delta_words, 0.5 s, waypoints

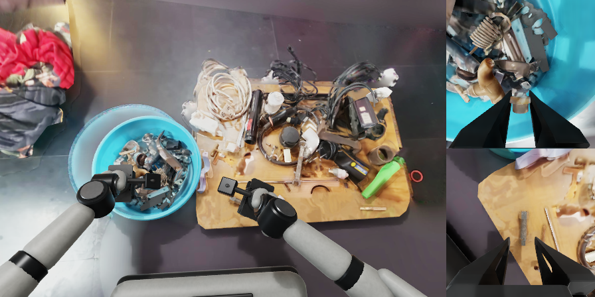R 104 823 121, -20 98 7, 36 1 93, 46. L -245 848 161, 0 100 -1, 5 -1 -100, 31. Camera 891, 4 94 33, 100 -4 0

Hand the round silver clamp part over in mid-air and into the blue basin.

R left 2 down 35 away 6 tipaway 1 close 1 L down 17 away 2 tipaway 1 close 30
